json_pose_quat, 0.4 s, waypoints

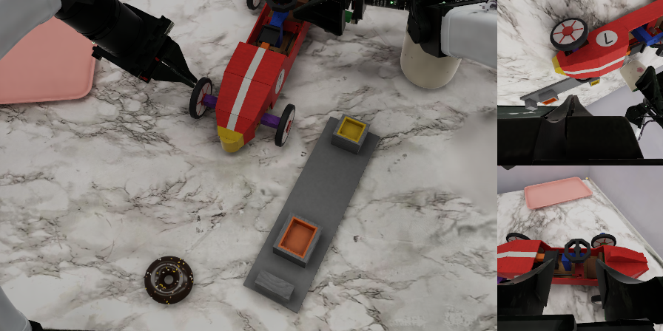R 542 -39 129, 28 95 -10, 96 -29 -1, 62. L 381 131 145, 15 -37 -92, 79 -51 34, 0. Camera 1 -1 697, 41 6 -91, 4 -100 -5
{"right": {"position": [0.542, -0.039, 0.129], "rotation": [0.406, -0.596, -0.439, -0.536], "gripper": 0.062}, "left": {"position": [0.381, 0.131, 0.145], "rotation": [0.204, 0.868, 0.452, -0.018], "gripper": 0.000}}

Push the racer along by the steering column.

{"right": {"position": [0.544, -0.037, 0.133], "rotation": [0.403, -0.591, -0.438, -0.544]}, "left": {"position": [0.362, 0.136, 0.128], "rotation": [0.217, 0.829, 0.508, -0.083]}}
